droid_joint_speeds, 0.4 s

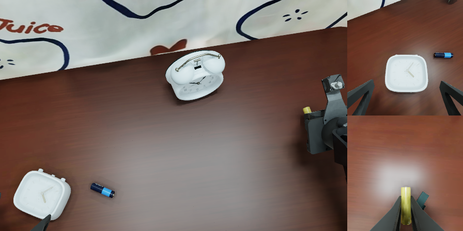R joints -20 17 8 -86 -19 -1 70, 521 -258 50, 56 5 -83, 10 -99 1, 13. L joints 1 -35 4 99 41 -28 -56, 414 312 87, 63 -36 -69, -50 -87 -1, 99. Camera 352 48 739, 29 -4 -96, -13 -99 0

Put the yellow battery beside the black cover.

[0.40, 0.07, -0.09, -0.41, -0.03, -0.04, 0.01, 1.00, 0.00, 0.00, 0.00, 0.00, 0.00, 0.00, 0.00, 0.00]
